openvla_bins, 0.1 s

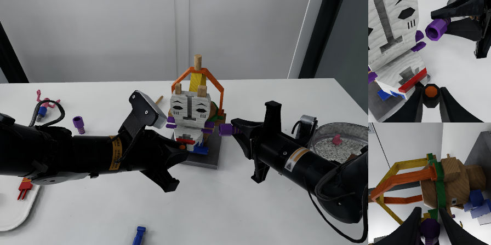R 111 12 512, -54 -40 74, -3 89 46, 15. L -10 55 474, 74 6 67, 54 55 -64, 17. Camera 470, -1 -76 -65

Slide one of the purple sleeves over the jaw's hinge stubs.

128 128 128 128 128 128 0 128 126 128 128 128 128 0
